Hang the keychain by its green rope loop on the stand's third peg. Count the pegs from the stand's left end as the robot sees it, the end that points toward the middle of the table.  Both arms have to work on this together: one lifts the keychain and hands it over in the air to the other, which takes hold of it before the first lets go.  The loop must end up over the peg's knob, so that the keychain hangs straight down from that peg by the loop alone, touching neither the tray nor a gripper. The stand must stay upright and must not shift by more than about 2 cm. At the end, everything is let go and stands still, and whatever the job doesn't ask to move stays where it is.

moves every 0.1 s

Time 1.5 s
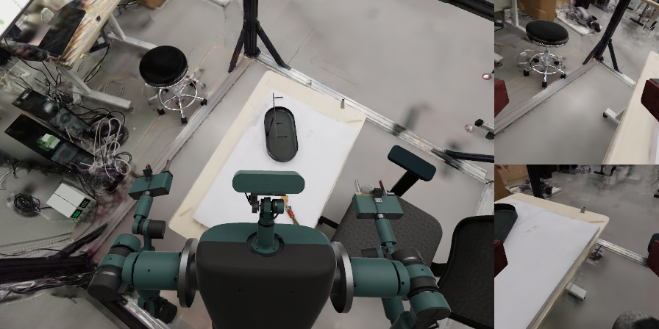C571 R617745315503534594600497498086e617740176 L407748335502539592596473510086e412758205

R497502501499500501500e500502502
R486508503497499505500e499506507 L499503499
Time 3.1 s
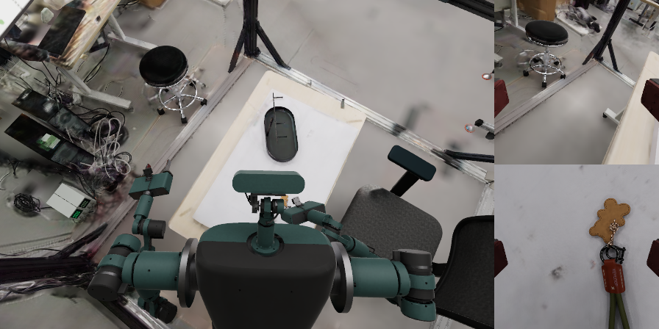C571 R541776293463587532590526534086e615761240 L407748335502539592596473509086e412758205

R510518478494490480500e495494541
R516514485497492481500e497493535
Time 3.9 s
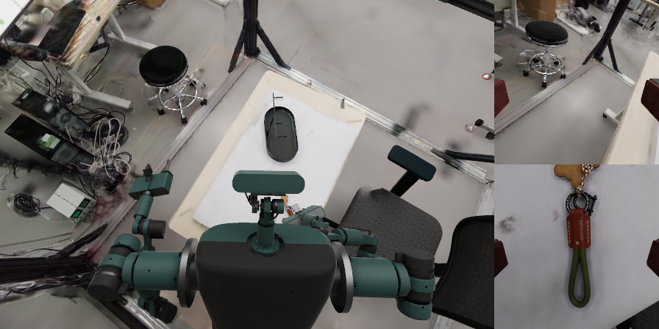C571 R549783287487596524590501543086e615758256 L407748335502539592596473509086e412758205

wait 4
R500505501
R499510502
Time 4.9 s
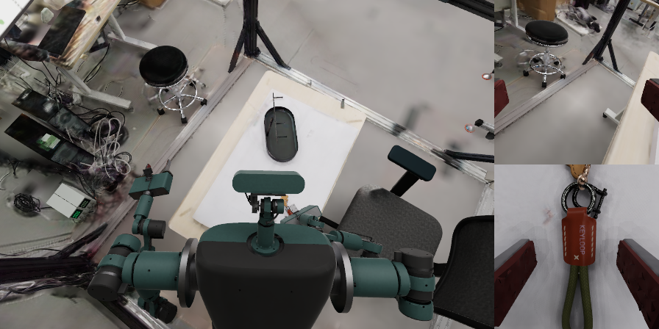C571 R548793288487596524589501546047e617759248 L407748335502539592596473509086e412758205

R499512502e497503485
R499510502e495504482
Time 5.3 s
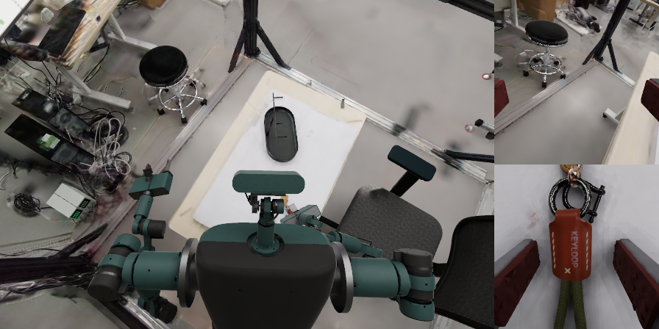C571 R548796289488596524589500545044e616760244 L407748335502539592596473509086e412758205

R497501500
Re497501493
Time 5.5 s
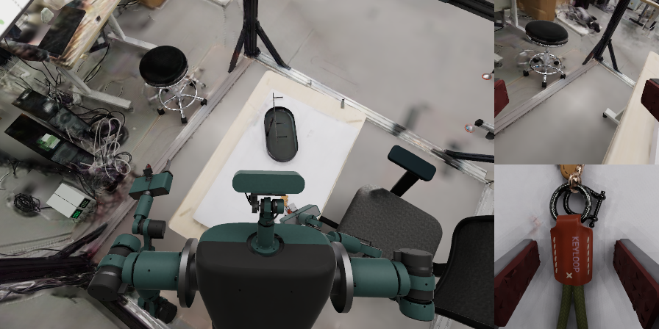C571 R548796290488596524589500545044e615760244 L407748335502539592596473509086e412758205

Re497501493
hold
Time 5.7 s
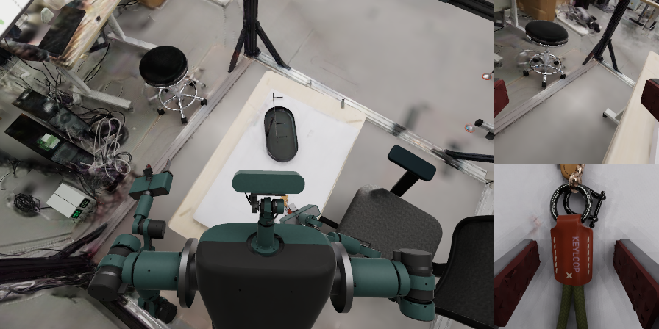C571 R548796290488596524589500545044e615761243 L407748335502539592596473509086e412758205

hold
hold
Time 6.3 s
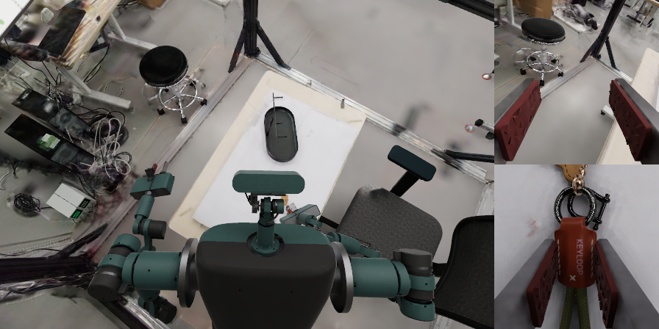C571 R548796290488596525590499544019e614761242 L410749335505540592596473507041e412758206

R500500500500500500481 L500500500500500500492
R500500500500500500481 L500500500500500500500
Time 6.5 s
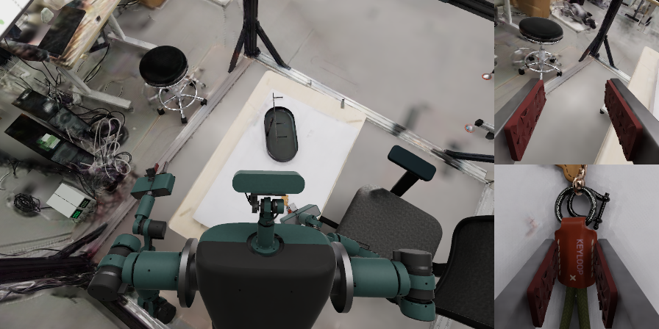C571 R548796290488596525590499544019e613761240 L410748335505540592596474506037e411758206

R500499500500500500481 L505499500
L502500500
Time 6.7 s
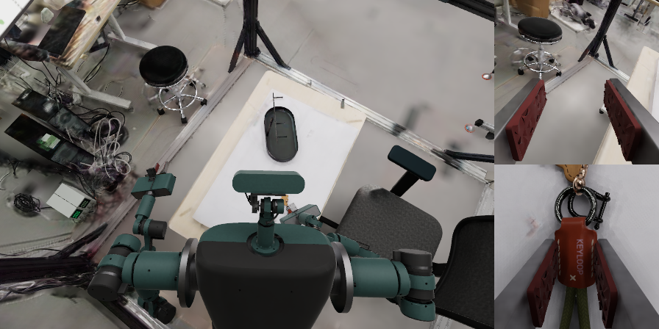C571 R548796290488596525590500544019e613761240 L411748335506540592596473506036e411758206

hold
hold
hold
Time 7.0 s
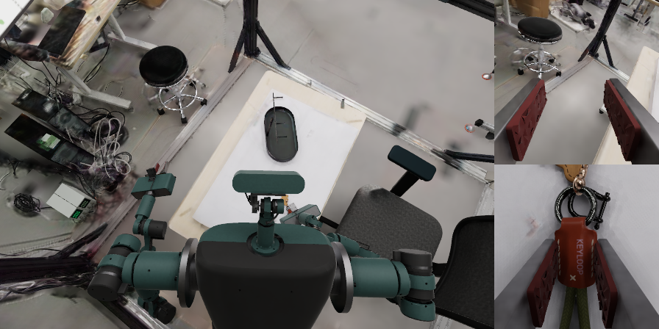C571 R548796290488596525590500544019e613761240 L411748335506540592596473506036e411758206

R500489500 L503499500
R500478500 L505499500500501500500
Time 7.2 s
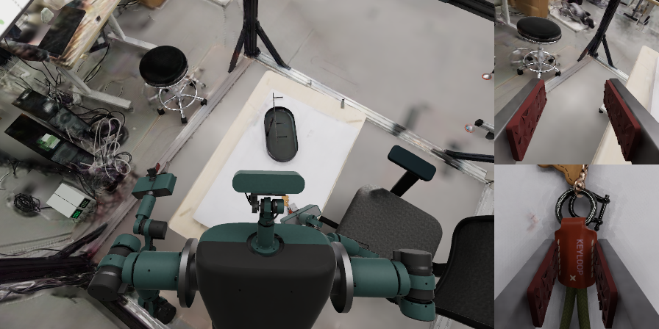C571 R549793290489596524590499544019e612761241 L412748335506540592596474505036e412758206

R496472504502512504490 L509500499499503500500
R494470507504523507490e470502487 L514499499499505500500
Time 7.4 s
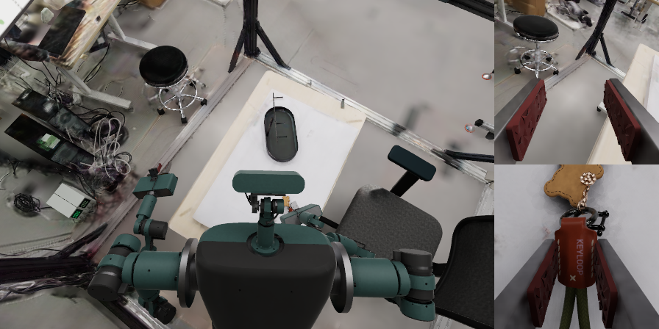C571 R548787291488595528594502533019e607761241 L414748334509540591596473503036e411759206

R492474509504531510490e468501478 L520498499499507500500
R490478511504538513490 L525497498499508500500
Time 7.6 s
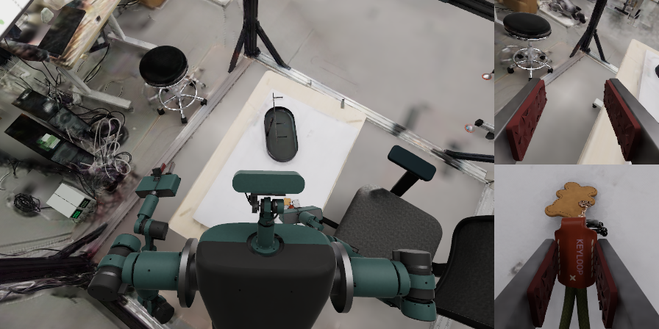C571 R546781293489593534599510507019e600761236 L419748334514541590596473497036e411759208

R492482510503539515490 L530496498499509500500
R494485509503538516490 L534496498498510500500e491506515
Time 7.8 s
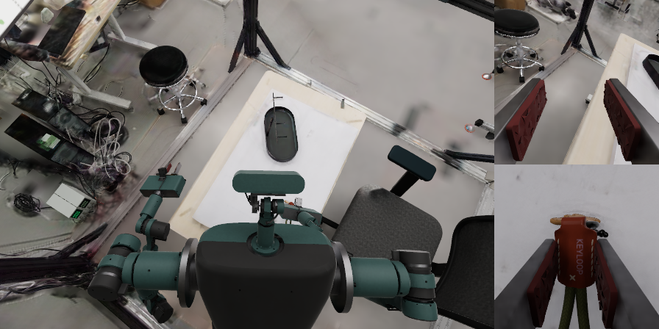C571 R545778296489591540595521478019e594761231 L426747333520542588596473491036e410760210

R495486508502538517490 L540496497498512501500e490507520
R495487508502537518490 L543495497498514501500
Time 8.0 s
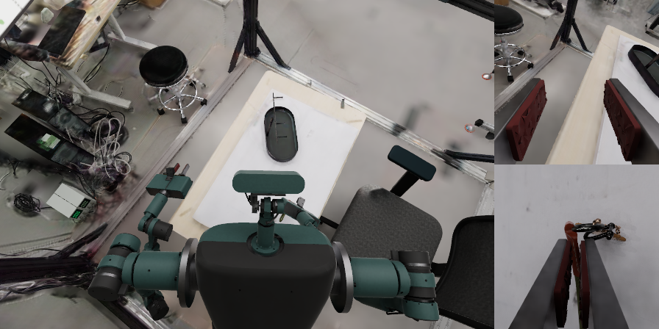C571 R544775297489589544585531458004e591760227 L433746332526543586595474484036e408761213

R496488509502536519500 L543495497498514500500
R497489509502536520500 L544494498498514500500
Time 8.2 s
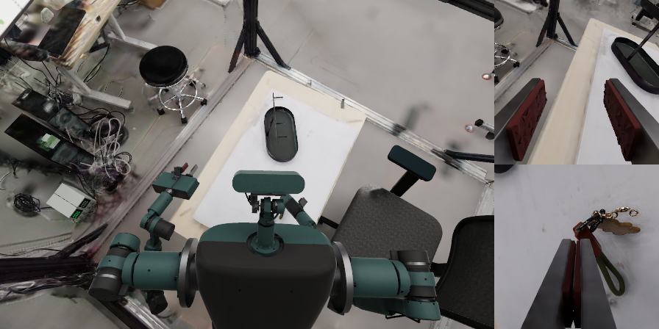C571 R543772300489586550558546433000e585758220 L445745331537545581592473472036e408763220

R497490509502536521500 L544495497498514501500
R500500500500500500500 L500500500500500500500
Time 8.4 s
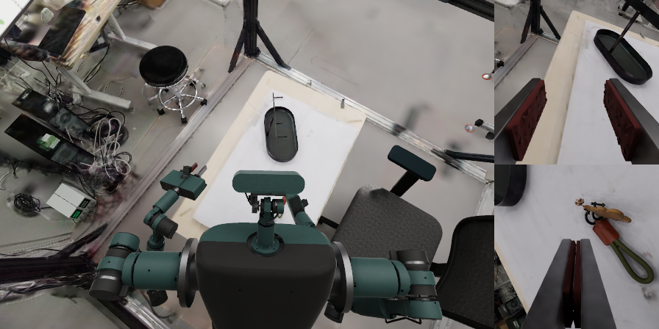C571 R542770301489584553542552426000e582756216 L451744331543546578590473466036e408764225

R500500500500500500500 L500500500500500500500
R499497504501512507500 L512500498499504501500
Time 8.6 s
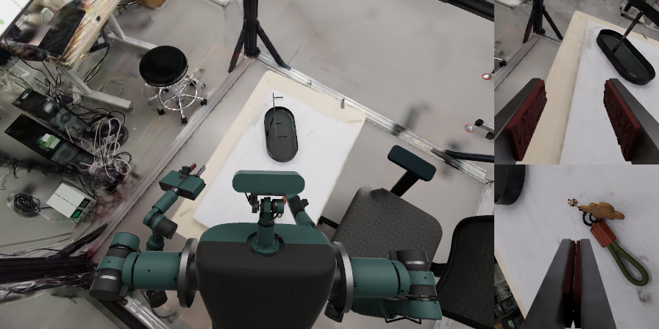C571 R543771302490584554538553424000e583756216 L452744331543546577590473466036e408764225

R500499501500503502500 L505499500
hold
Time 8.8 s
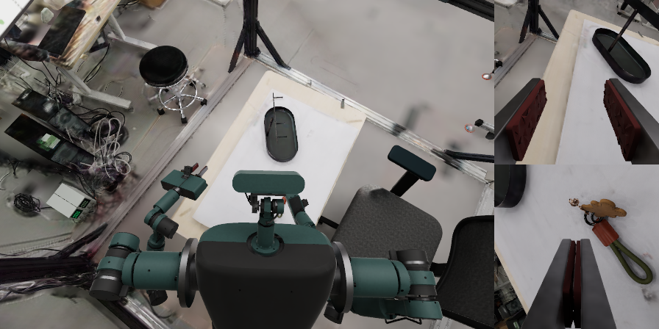C571 R543770302490584554536553424000e582756215 L453744330544546577590474464036e408764226

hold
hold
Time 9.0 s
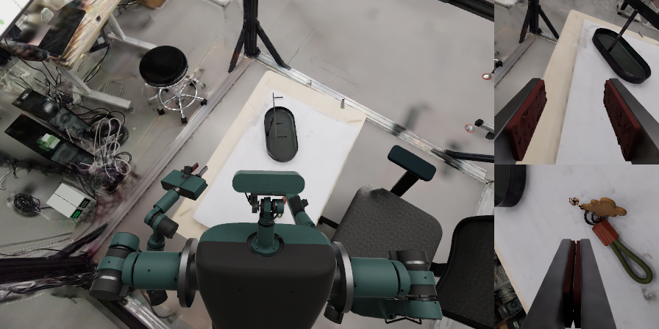C571 R543771302490584554536553424000e582756215 L453744330544546577590474465036e408764226

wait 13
R500501500499498498540
R499502500498495496540
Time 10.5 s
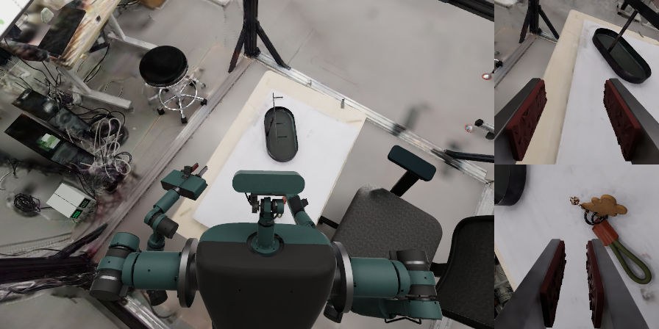C571 R543771302490584553539552424021e581756216 L453744330544546577590474465036e408764226

R498505500496490493540
R497508500494485489524
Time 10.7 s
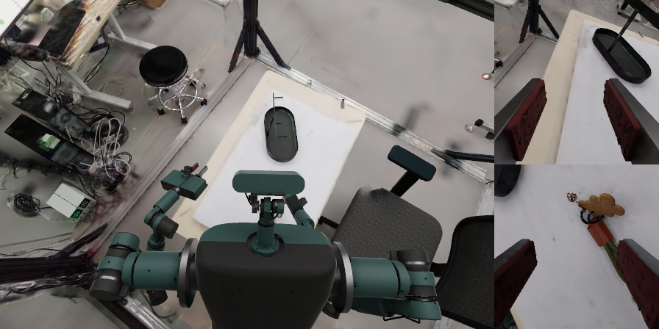C571 R542772301491587548550546426051e580756220 L453744330544546577590474465036e408764226

R496509500492480486507
R496510500491477484500
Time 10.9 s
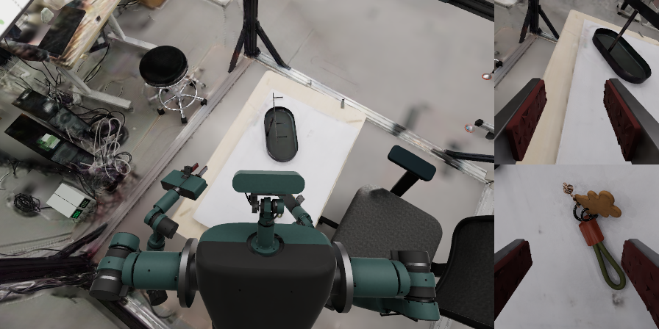C571 R541775301494591541566534433054e578757226 L453744330544546577590474465036e408764226

R496510502492477484500
R496510502492477484500
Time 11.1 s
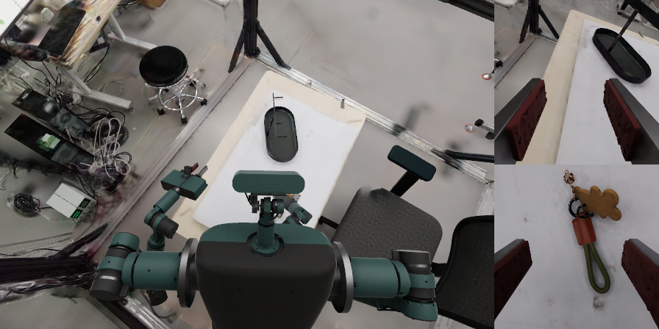C571 R540777301499594534581521445055e577756233 L453744330544546577590474465036e408764226

R497509501492480485500
R497507501493483487500
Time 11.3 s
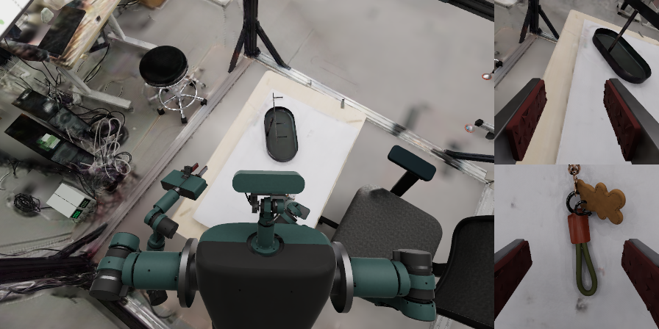C571 R540779301505596528590508457055e576756239 L453744330544546577590474465036e408764226

R498505500495489492500
R499503501498494496500
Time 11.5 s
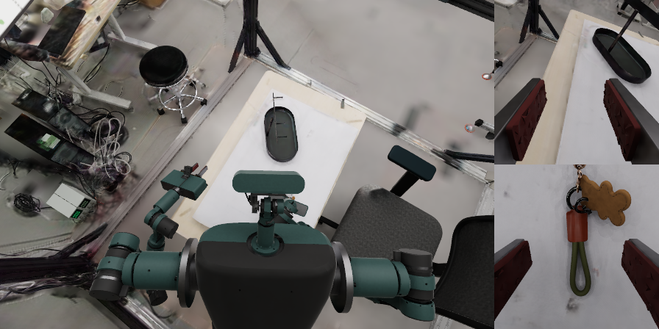C571 R539780301508596525593502463055e575755242 L453744330544546577590474465036e408764226

R500501500499497498500
Re496499496
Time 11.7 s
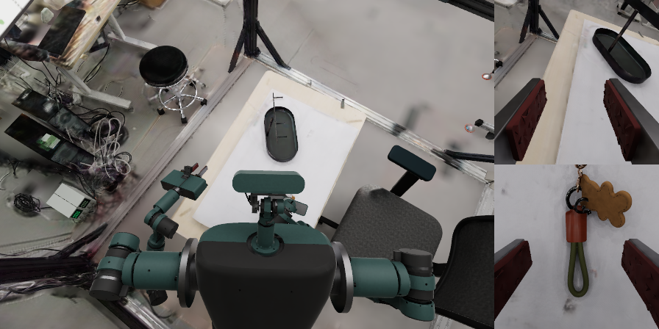C571 R539780301508597525593501464055e575755242 L453744330544546577590474465036e408764226

Re496499495
hold
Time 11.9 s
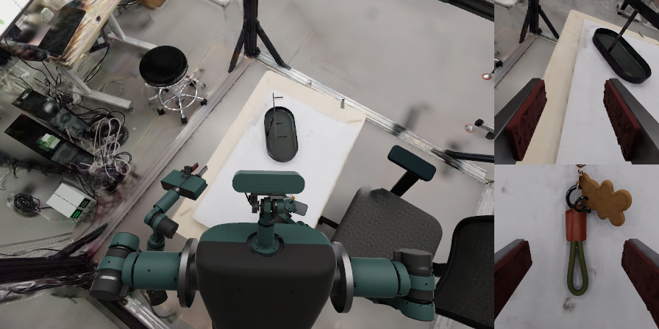C571 R539780301509597524594501465055e574755241 L453744330544546577590474465036e408764226

hold
hold
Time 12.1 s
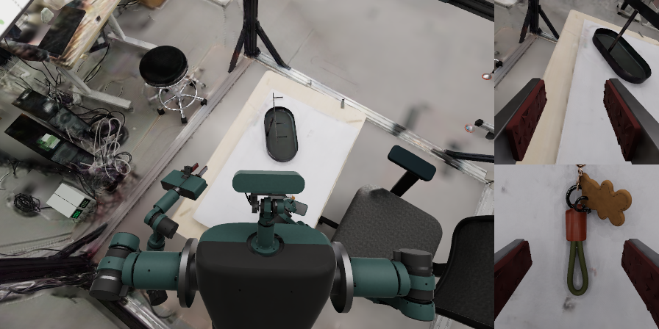C571 R539780301509597524594501465055e574755241 L453744330544546577590474465036e408764226

R500505502501500501477
R500510503501500502477
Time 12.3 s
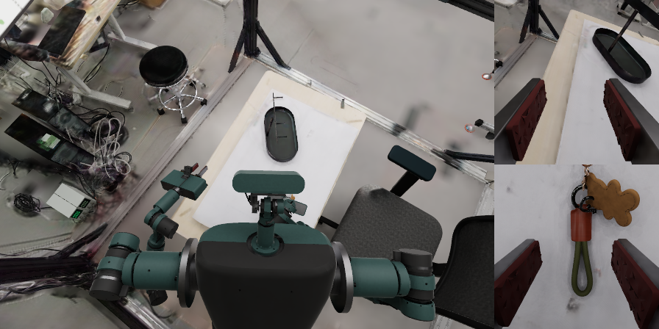C571 R538781302507597525594502465038e575755240 L453744330544546577590474465036e408764226

R500519504501500504490
R502527506502500506500
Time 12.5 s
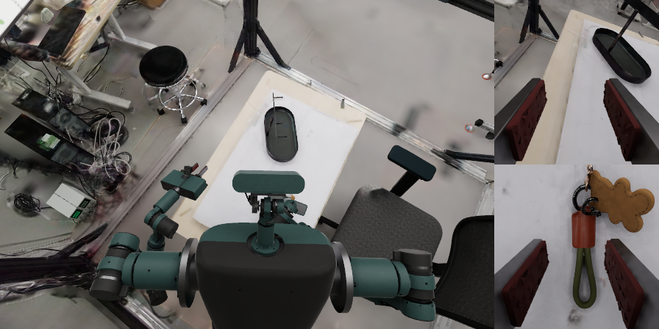C571 R538784303505596526594505465034e576756239 L453744330544546577590474465036e408764226

R503524505501500504500
R503521504500500502500e508503491
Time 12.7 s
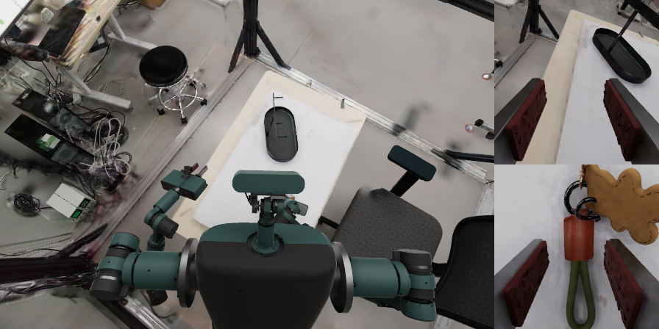C571 R539791304501596527593509465033e581758236 L453744330544546577590474465036e408764226

R500516504e503501493
R500511503
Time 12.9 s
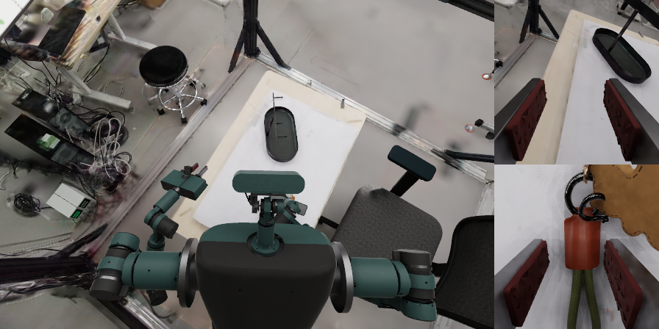C571 R539794305500596527593510465033e581758235 L453744330544546577590474465036e408764226

R500507502
R500504501
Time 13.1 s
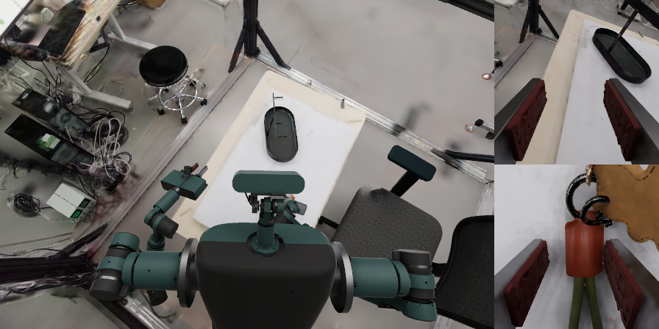C571 R539795305500596527593510466033e582758235 L453744330544546577590474465036e408764226

R500502500
hold
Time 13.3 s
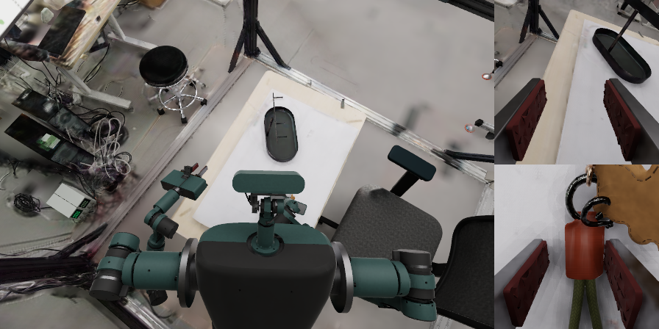C571 R539795305500596527593510466033e582758235 L453744330544546577590474465036e408764226

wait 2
R502501500500500499500
R503502500500500498500
R502502500499500497494
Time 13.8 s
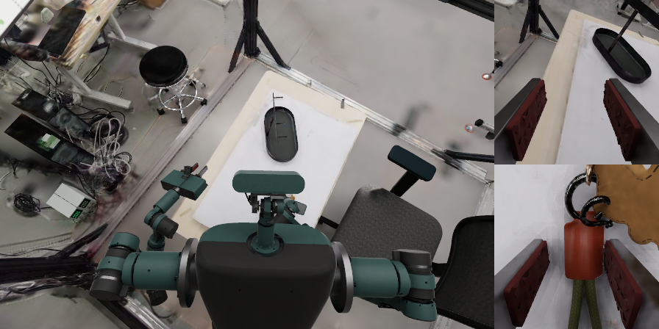C571 R539795305501596527594508466031e581758235 L453744330544546577590474465036e408764226

R502502500499500498494
R501501500500500499495
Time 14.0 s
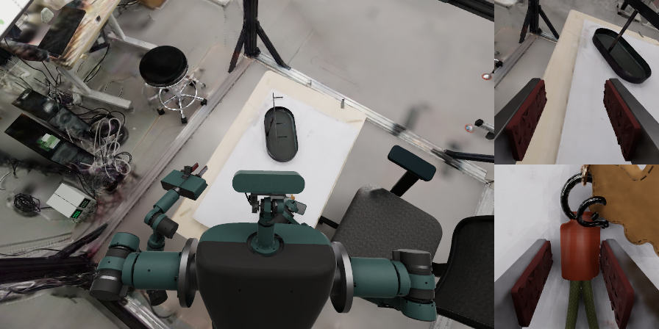C571 R539796305503596527594507465028e581758236 L453744330544546577590474465036e408764226

R502501500
R501500500500500500473
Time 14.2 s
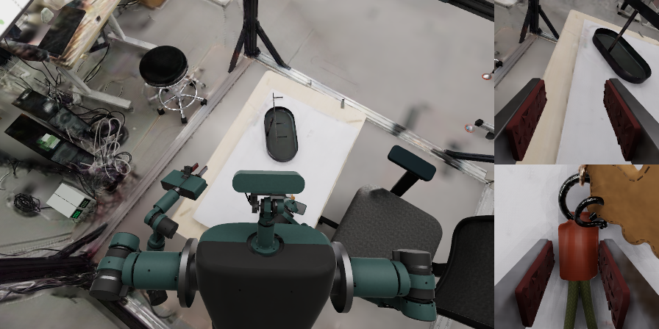C571 R540796305503596527593506465023e581758236 L453744330544546577590474465036e408764226

R500501500500500500474
R500501500500500500481
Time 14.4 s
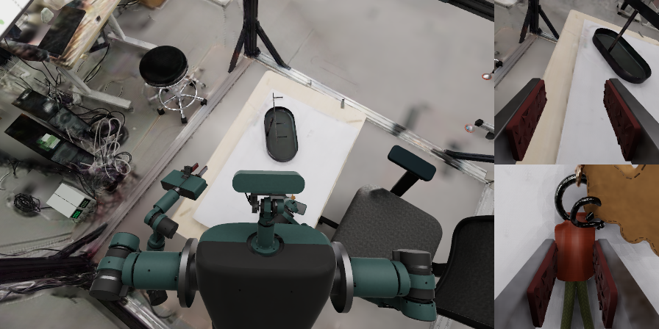C571 R540796305504596527593506465019e581758236 L453744330544546577590474465036e408764226

R500499500500500500481
R500500500500500500481
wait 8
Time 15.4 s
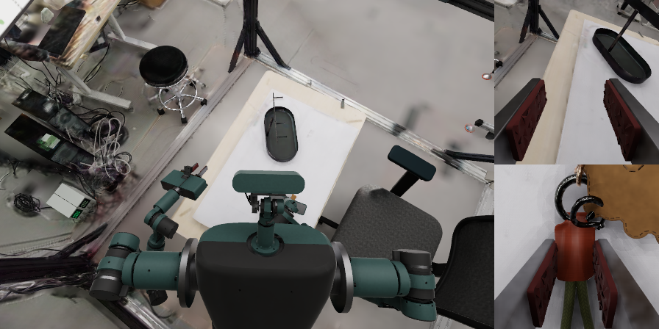C571 R540796305504596527593506465019e581758236 L453744330544546577590474465036e408764226

hold
hold
